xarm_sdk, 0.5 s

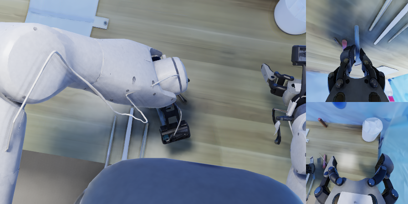R 455 -239 205, 80 14 -58, 16 -99 -2, 121. L 349 46 54, 0 0 -100, -45 89 0, 10. Camera 188 26 1030, 16 3 -99, 18 -98 0
right.set_servo_cartesian([455.5, -238.9, 204.9, -177.7, -54.7, 7.2])
right.set_gripper_position(850)
left.set_servo_cartesian([348.9, 46.1, 54.3, 179.8, 0.0, -153.5])
left.set_gripper_position(71)

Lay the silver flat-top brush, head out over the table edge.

left.set_servo_cartesian([310.0, 87.6, 53.6, 179.2, -1.5, -110.4])
left.set_gripper_position(0)
